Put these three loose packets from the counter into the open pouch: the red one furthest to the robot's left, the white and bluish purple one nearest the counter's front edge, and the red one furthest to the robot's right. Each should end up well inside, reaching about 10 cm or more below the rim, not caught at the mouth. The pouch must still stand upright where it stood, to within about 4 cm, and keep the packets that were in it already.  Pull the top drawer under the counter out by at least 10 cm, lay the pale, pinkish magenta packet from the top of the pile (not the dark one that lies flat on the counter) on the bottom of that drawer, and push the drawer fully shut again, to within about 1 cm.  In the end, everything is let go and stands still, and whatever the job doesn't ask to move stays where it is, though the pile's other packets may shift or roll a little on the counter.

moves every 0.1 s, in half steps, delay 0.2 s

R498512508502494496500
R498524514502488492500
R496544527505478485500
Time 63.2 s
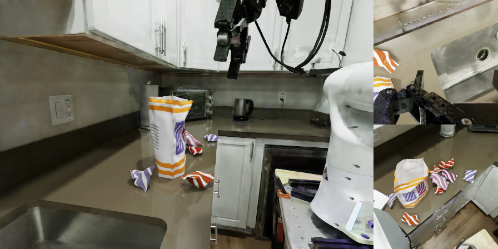C512 R521500343477595481455472415088e655438342

R493558539505472480500
R491570549507466475500
R486576553509460471500
R485554542508468477500
R481554542508466477500
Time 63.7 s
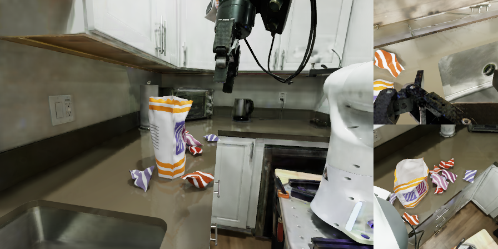C512 R521510348489598482465479409088e647433345

R479556545510462478500
R481542537508470482500
R479550541511468481500
R478556547514464480500
R480544539511470485500
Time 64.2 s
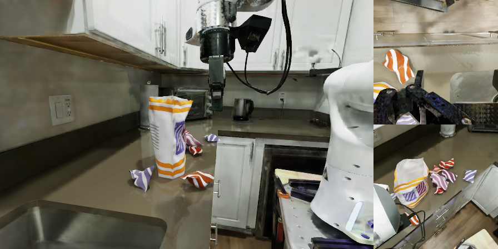C512 R520522355506599487482488402088e632426348

R479552541512466484500
R477558545515462483500
R479544536513468486500
R478552538514466484500
R476558542516462483500
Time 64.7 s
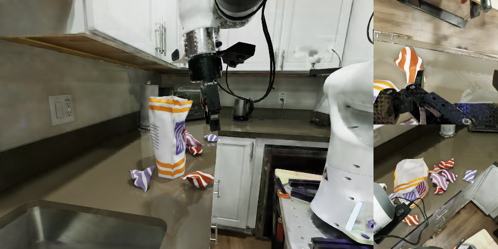C512 R519533363518598497501497400088e618422351

R479546536515468487500
R478556538515468487500
R478562543517464488500
R479550536514468489500
R480552535514470489500
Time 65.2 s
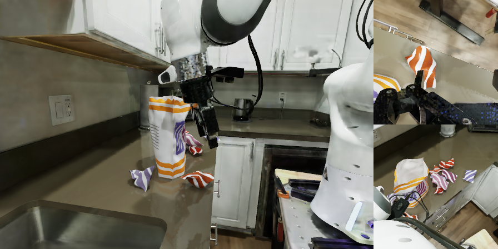C512 R518544370526596511521505402088e605421353

R480546535513472491500
R480544535512474492500
R481538531510476493500
R483524523506482496500
R484520521506486496500
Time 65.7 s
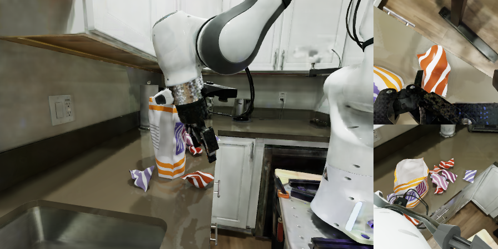C512 R517555375529593524538512408088e595422355

R485514519505486498500
R485514519505488498500
R485514517505488498500
R487514518505490498500
R487514518505490498500
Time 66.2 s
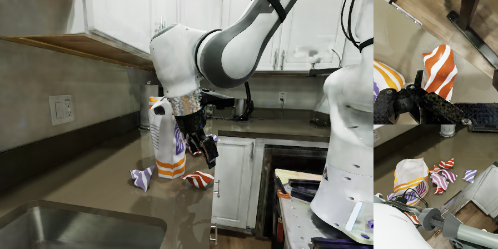C512 R516559378529591529546513412088e590423356

R487514518505490498500
R486508516504492500500
R488504512
R489500510
R489496510
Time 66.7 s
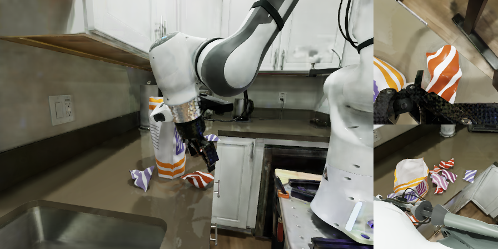C512 R516562379529590532550514415088e587423356

R490496508
R490496508
R490496507
R493498506
R495500502
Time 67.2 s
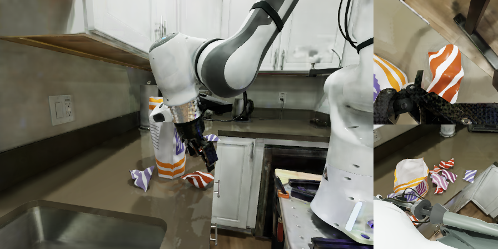C512 R515562380528590533551515416088e587423356

hold
hold
hold
hold
hold
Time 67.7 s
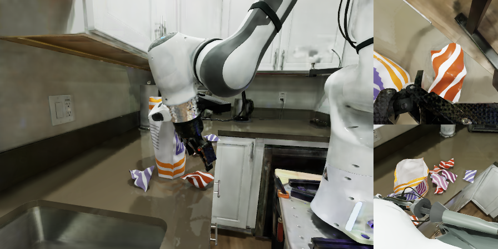C512 R514562380528590534552516416088e586424357

hold
R505522509
R509546515
R510568520500502500500
R517580521
R518576519
R517566516
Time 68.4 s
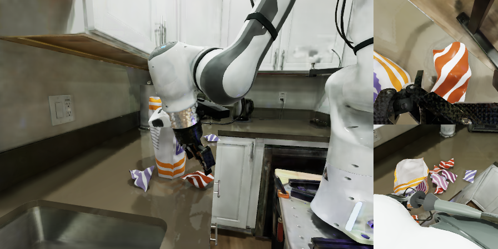C512 R514567382527590534552516416088e582425358

R514552513
R510542511
R507532508
R507526508
R506516507
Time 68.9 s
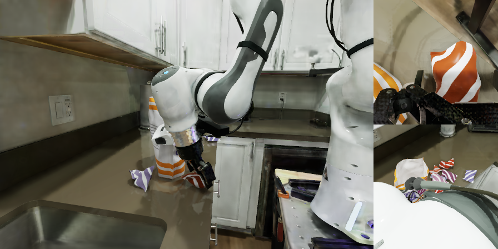C512 R516578385528590533552515416088e574428361

R504508506
R504504506500502500460
R501500507500502500460
R502500505500502500460
R503502503500502500460
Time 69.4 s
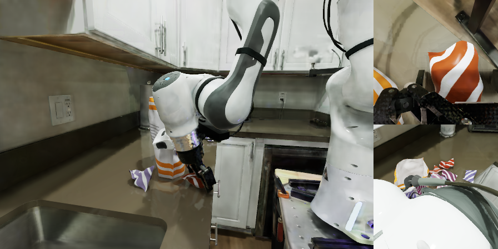C512 R516581385528590533551515415081e571429362

R506500501500502500460
R509502500500502500460
R509502500500502500460
R509502500499500497460
R509502500
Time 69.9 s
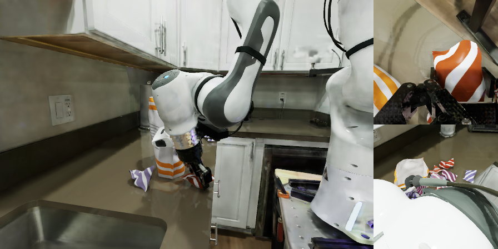C512 R515580386528590533551516415057e572429362

R509502500
R509502500
R509502500
R509490495
R510478493
R497456492
R485434489
R466412482
R453400478
R462420478
R477446478
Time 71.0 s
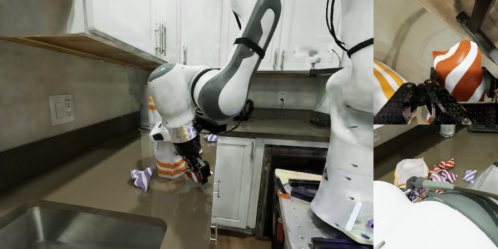C512 R513574386529590533550516415057e575428361

R493468481
R499480482
R499482482
R499482482
R498482486
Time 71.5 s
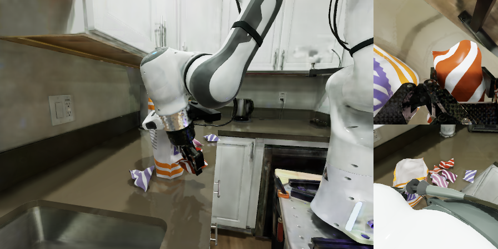C512 R510568385528590534550516415057e578426360

R498486490
R500490496
hold
hold
hold
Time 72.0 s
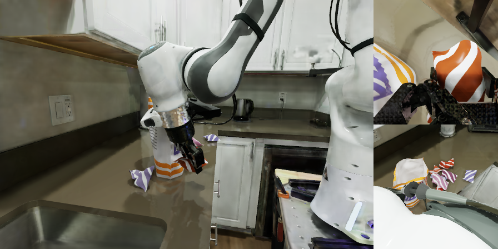C512 R509566383529590533551515415057e579426359

R501504503
R501504503
R502504501
R502504501
R502504501
R502504501
R502504501
R502504501
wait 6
R491474491502504510490
R483446479503506517490
R475404464505512527490
R470370451508516535490
R475344453509522537490
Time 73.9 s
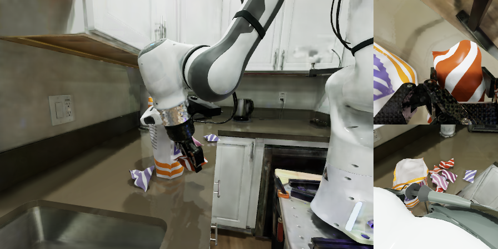C512 R508563382527591533549517414057e582425358

R486332463507526536490
R498330486504532535490
R503332503499536535490
R504340530494540532490
R501348551488542530490
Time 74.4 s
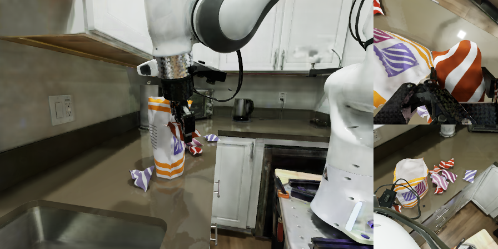C512 R502537376511594533531528409057e601421353

R489366581483544527490
R479384598479544526490
R471416601477538520490
R467442595479530517490
R463458586479524512490
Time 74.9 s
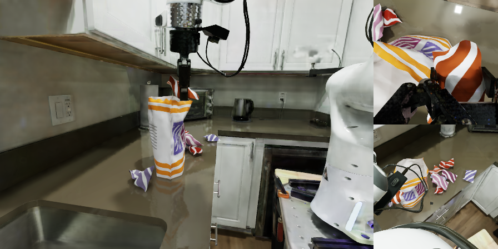C512 R500512389499597523501523403057e616422351

R465474561485516509490
R457484564485514509490
R452490570485514509490
R446492583483514512490
R454494571489510510490
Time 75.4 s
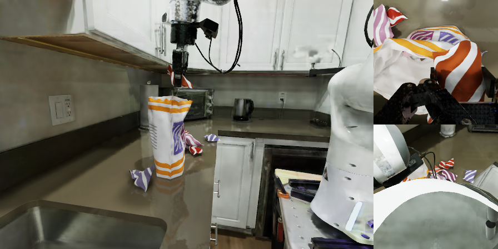C512 R496505403493599512484511402057e613421354

R450502574489510510490
R448508575488512512490
R452508566489510510490
R458516562492508507490
R462522553493506506490
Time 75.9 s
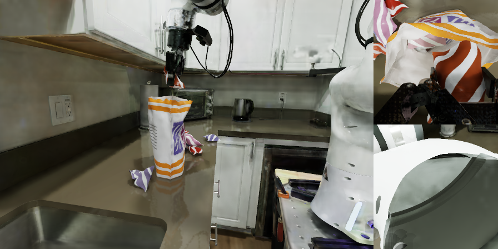C512 R490506416486599504475500403057e605421359

R470532537496504505490
R478540525
R484544517500502500490
R489546510
R495550506503502499490
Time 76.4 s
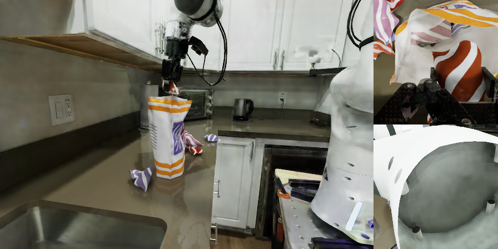C512 R487511423484599501471496404057e598422362

R498552504
R500552504
R501552503503502499490
R501554503503504499490
R498556504
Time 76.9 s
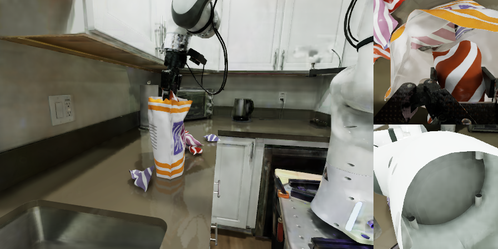C512 R486520424485599501470497405057e595422364

R498560504503504497490
R497564505503506497490
R496568505506506496490
R494570504507508494490
R495570502507508494490
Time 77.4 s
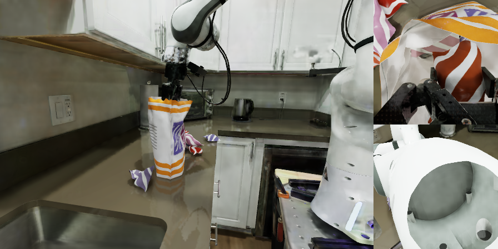C512 R487531424486599502469498405057e591423365

R493570501508506493490
R493566501510506493490
R493560501510506493490
R493544501508504497490
R494536499508504497490
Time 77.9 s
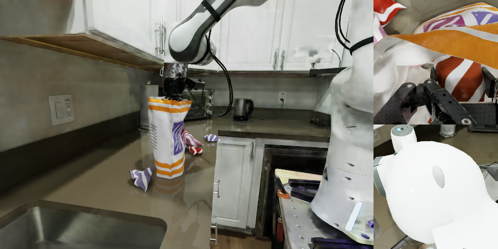C512 R487544424490599504465501406057e585425367

R494530499508504497490
R495528497508504497490
R494522495505502498490
R494522495505502498490
R493520497505502498490
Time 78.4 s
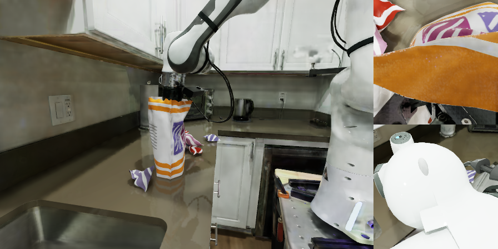C512 R487550425492599507463503407057e581426369

R495522497505502498490
R495522497505502498490
R495518497505502498490
R495512497507502499490
R493506497507500499490
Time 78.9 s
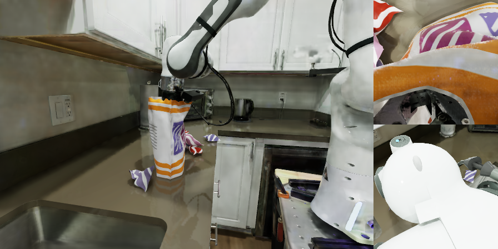C512 R487554425493599507462504407057e579427369

R495504496504500500516
R495502496504500500516
R495502496504500500516
R497502497504500500511
R497502497
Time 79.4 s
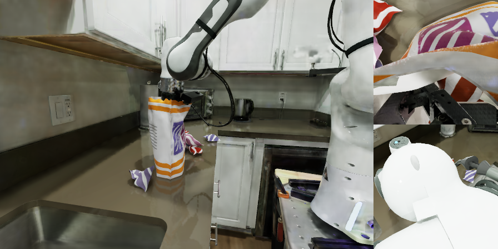C512 R486555425493599509462505408066e578427369

hold
hold
hold
hold
hold
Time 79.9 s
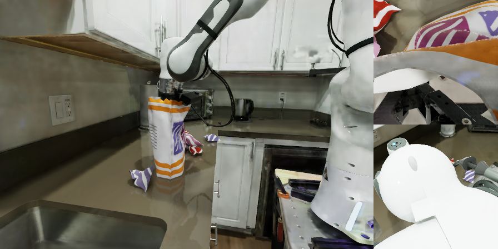C512 R486555424493599510462507408073e578427369

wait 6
R501484503497498501500
R501468503
R503450503494496504500
R503434503493494506500
R505422503491492505500
R507414499489492504500
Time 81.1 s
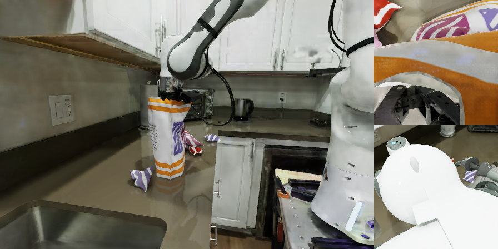C512 R485552424492599511462507408073e579427369

R507408494489492506500
R506406492489490506500
R506400492489490506500
R505394489489490506500
R502388490489490506500
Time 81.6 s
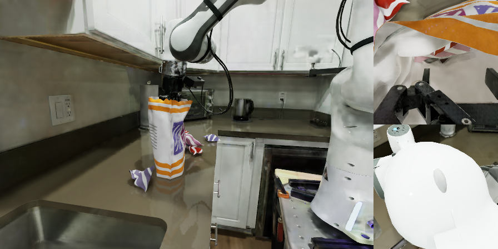C512 R486539425488599508465503406073e587424366

R501382489489490506500
R502388496489492506500
R504394502489494504500
R516418523488502501500
R527440541486506498500
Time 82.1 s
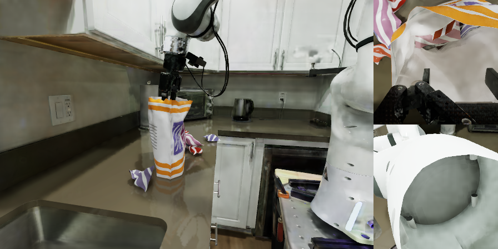C512 R486520425485599505468500405073e595422364

R535458558485512495500
R540466567485514495500
R538474570485516495500
R536482574483516494500
R523490555485512495500
